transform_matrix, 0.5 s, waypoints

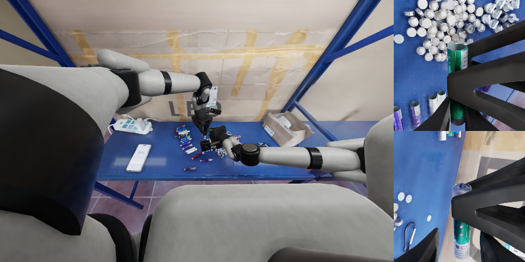R 462 -16 100, 79 45 -40, 35 20 91, 33. L 453 17 103, -31 -19 -93, -80 -47 36, 11. Base. Camera 67 59 532, 68 -1 -73, -1 -100 0
right matrix: -0.496 0.351 0.794 0.462 0.868 0.199 0.454 -0.016 0.001 0.915 -0.404 0.100; gripper: 0.033
left matrix: 0.507 -0.802 -0.314 0.453 -0.862 -0.472 -0.186 0.017 0.001 0.365 -0.931 0.103; gripper: 0.011
base: 0.000 0.000 0.000

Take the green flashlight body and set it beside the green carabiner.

right matrix: -0.506 0.343 0.792 0.465 0.863 0.199 0.465 -0.014 0.002 0.918 -0.396 0.100; gripper: 0.004
left matrix: 0.508 -0.802 -0.314 0.454 -0.861 -0.474 -0.184 0.017 -0.001 0.364 -0.932 0.103; gripper: 0.000
base: 0.000 0.000 0.001
